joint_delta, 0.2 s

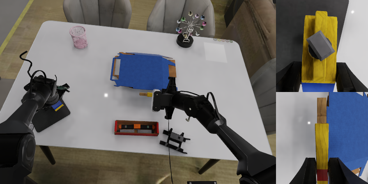R joints 23 92 -66 13 22 -79, 386 -93 158, 56 36 -75, 80 0 60, 13. L joints 3 106 -70 16 49 -58, 366 359 75, 23 20 -95, 76 -65 4, 40. Camera 6 47 814, 51 -6 -86, 3 -100 9

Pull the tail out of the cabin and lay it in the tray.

R506511549701586389487 L514527488623478331460
